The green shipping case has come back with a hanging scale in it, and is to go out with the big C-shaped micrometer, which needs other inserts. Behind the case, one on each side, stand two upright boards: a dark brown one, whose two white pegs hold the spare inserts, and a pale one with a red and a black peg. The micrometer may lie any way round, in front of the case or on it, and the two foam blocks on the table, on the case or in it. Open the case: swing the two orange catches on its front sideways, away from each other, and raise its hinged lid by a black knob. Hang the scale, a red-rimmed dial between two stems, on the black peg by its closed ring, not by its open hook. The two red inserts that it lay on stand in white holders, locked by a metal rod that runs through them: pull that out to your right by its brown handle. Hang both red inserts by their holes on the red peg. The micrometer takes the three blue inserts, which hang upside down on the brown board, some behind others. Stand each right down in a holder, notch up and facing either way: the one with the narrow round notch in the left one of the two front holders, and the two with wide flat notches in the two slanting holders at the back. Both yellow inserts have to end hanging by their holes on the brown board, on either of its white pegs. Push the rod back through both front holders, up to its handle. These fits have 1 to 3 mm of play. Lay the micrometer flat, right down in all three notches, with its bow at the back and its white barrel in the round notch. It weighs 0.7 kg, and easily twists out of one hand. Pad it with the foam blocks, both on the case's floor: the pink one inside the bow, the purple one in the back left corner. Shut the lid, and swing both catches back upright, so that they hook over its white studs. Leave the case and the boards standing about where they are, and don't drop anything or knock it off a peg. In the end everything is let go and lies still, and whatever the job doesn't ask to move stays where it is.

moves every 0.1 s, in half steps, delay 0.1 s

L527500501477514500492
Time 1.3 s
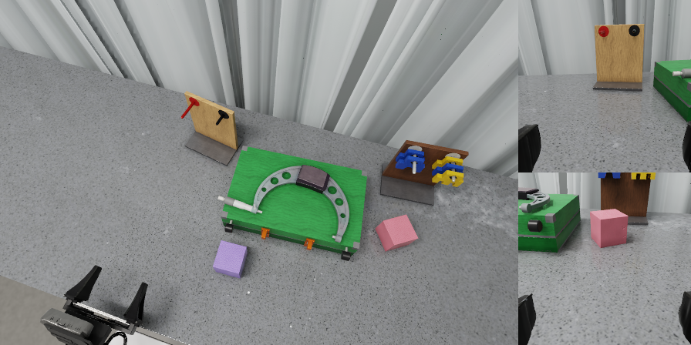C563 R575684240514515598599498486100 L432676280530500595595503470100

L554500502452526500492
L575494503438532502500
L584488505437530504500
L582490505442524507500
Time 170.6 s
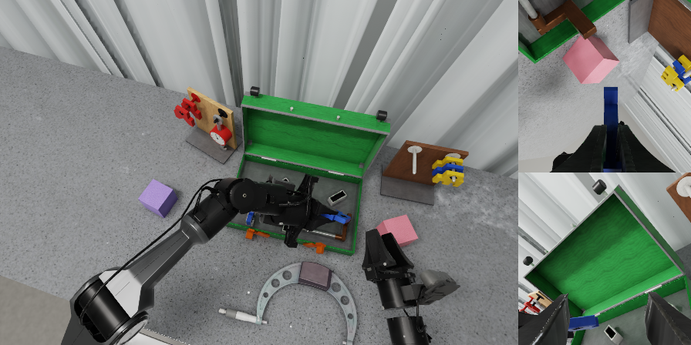C563 R563657298493505600577564502052 L539661308585552508532437571009

R641530564472520435500 L516516537581534524491
R645530563472522435500 L517514539583534523491
R646528565474522434500 L518512543585532523491
R646524565475522436500 L518508545587532522491
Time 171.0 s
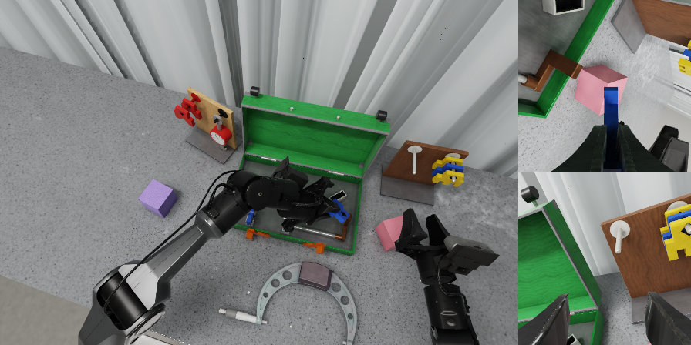C563 R587661309508518598594531487052 L542665312579559512553422533009

R617516560480518449500 L517506547589534522491
R589508553484514465500 L517500549591534521491
R551498542491510482500 L518496551592534519491
R530490534497508495500 L519492555596534518491
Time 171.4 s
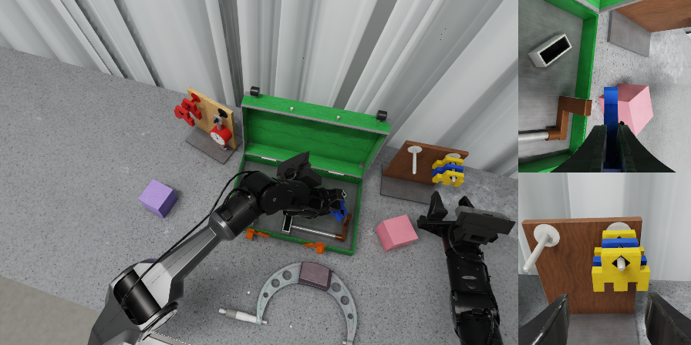C563 R604665319520525595598503479052 L544670316575564518566425494009

R515486517 L521486556597534516491
R505484505 L522484558597534516491
R501482496 L520484559597534516491
R500480494 L520486559598534517491
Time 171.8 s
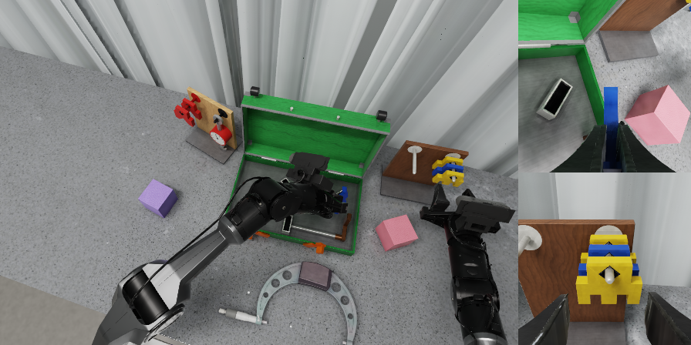C563 R608666324523526594597498477052 L546673321573563528566447446009

R498480494 L519488557598534517491
R498480494 L519488555597532516491
R498480494 L517498547581524509491
R497480497 L513504542568518505491
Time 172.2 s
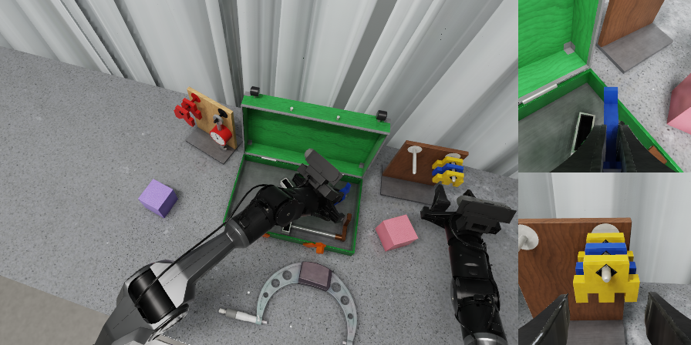C563 R608666323524527593597500476052 L549679326573559535554481418009

R496484499 L511500532547508498491
R496492499 L509494527536502495491
L507476525529498492491
L504460524527498493491
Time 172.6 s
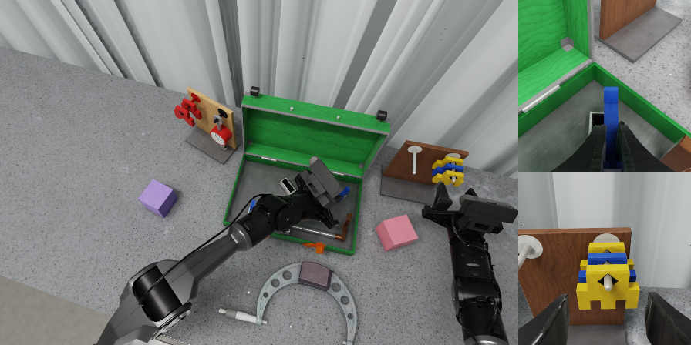C563 R608664323524526594597500475052 L549687328574556537548494413009

L504454522525498493491
L503454520525498493491
L503454520525498493491
L501454520525498493491
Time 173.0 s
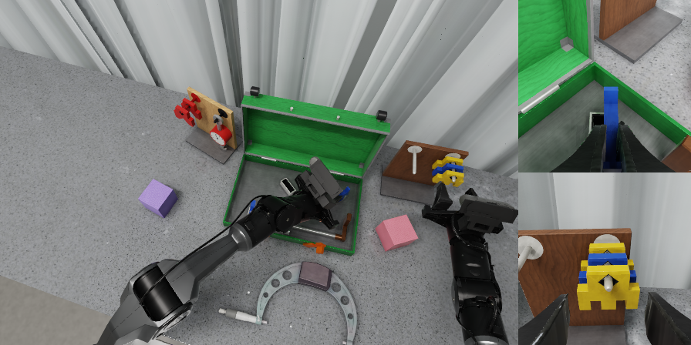C563 R608664323524526594597500475052 L550687328574555537548495412009

L501458518521496494491
L502464514515496496491
L500470508511498495491
L502478506505498497491
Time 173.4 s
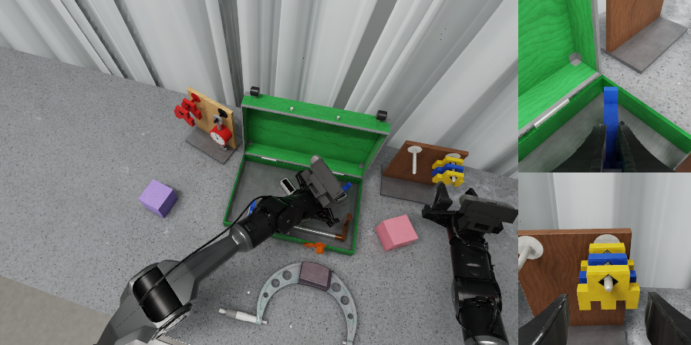C563 R608664323524526594597500475052 L550685330574552542549501413009

L501484504
L501494502
hold
hold
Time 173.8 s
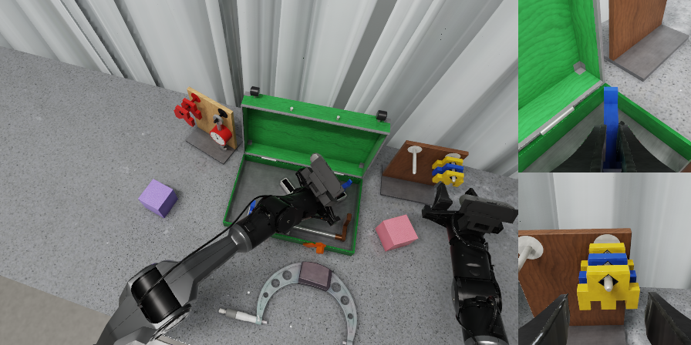C563 R608664323524526594597500475052 L550683331575550543549502413009

hold
hold
hold
hold
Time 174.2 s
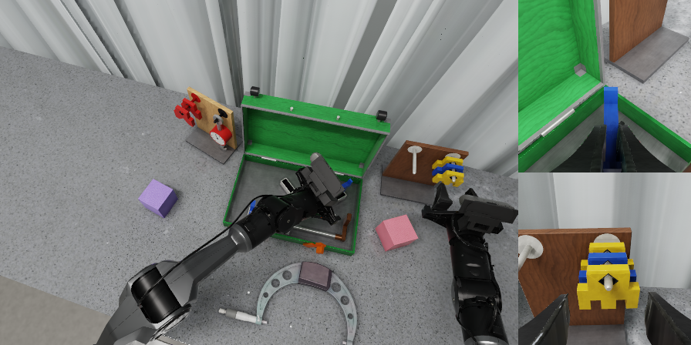C563 R608664323524526594597500475052 L550682331575550544549502413009

hold
R504498515 L501510498
R508494529502500499500 L501518498499502498491
R508494539 L502522499
R509496543 L502526499
R508502537 L501524502
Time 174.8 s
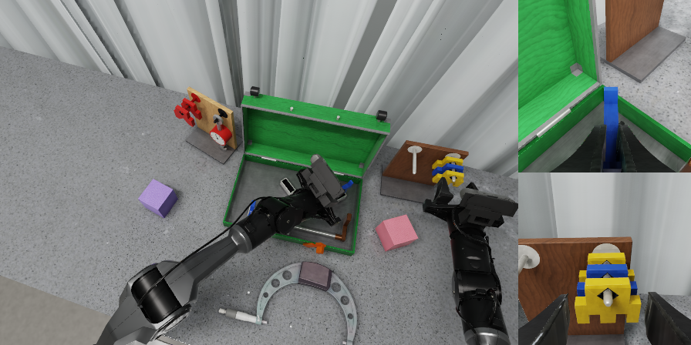C563 R609663327524525594597500475052 L551683330576549543548502412009

R508502529 L499526502
R504502522 L498524501
R502500516 L498524501
R501496510 L498522501
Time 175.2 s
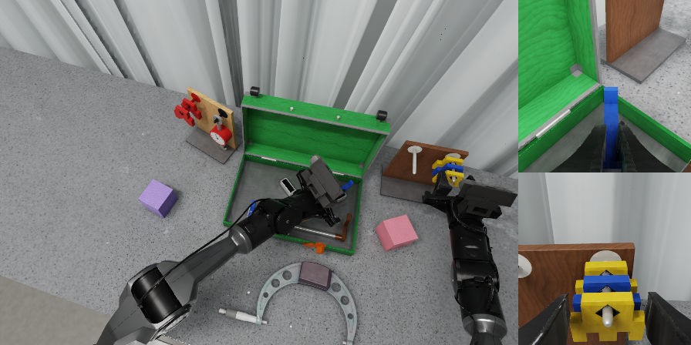C563 R610664331524525594597500475052 L551683331576548543548502413009

R500494506 L500520500
R499494504 L500522500
R501494504 L498520501
R501494504 L498520501
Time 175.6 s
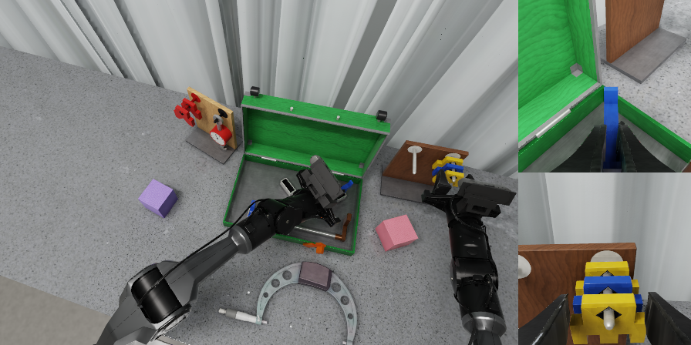C563 R610664332524526594597500475052 L551683331576548543548502413009

R501494504 L500516500
R501496502 L500510500
L500504500
hold
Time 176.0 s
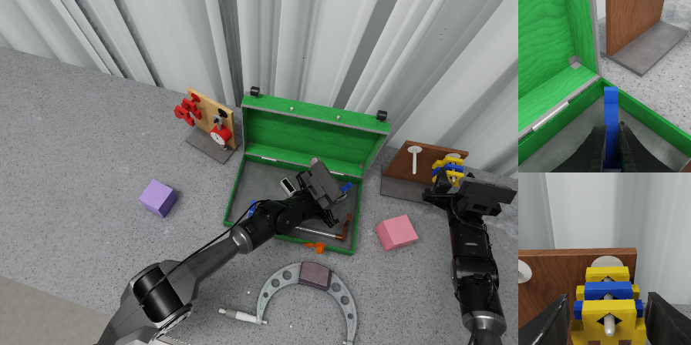C563 R610664332524525594597500475052 L551686331576549543548502413009

hold
hold
R500500500502500499468 L500508500
R500500500502500499468 L500516500
R500500500502500499482 L500522500
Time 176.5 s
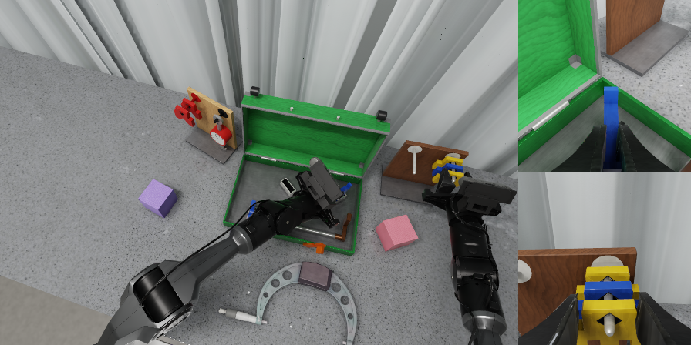C563 R610664332524525594597500475037 L551686331576549543549502413009

R500500500502498499485 L501526502
R500500500502498499486 L502526501
R500500500500500500486 L502530499
R498500484 L501534498
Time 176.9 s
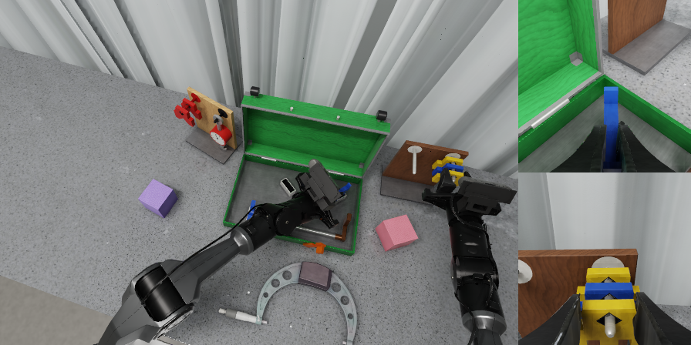C563 R610663332524525594597500476036 L551688331576547544549502413009

R494502470 L501536498
R490500453 L499530496
R488498445 L499522496
R471498439 L499514496
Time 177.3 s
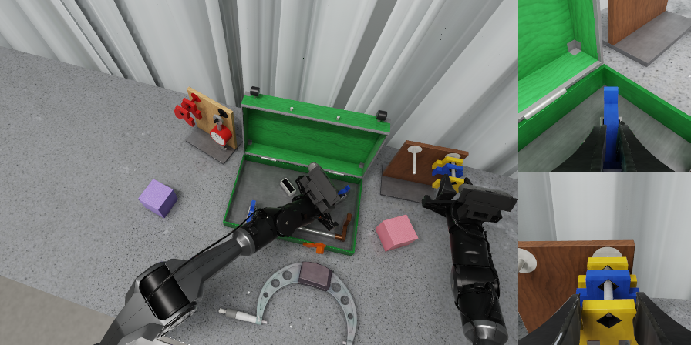C563 R609664327524525594597500476036 L551692331576547544549502413009

R457494439 L499512496
R440486462502502499490 L499512496
R428484486 L500510494
R424488502 L500510494
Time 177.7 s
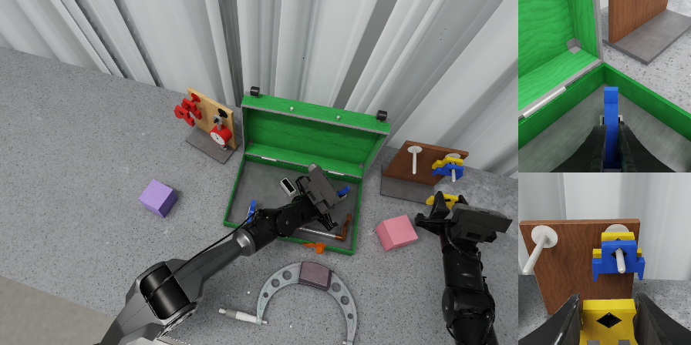C563 R602663319524526594597500475036 L551693331576547544549502413009

R425494507 L501508496
R440496522 L501508496
R453494535499502498490 L500508494
R478492543 L500508494
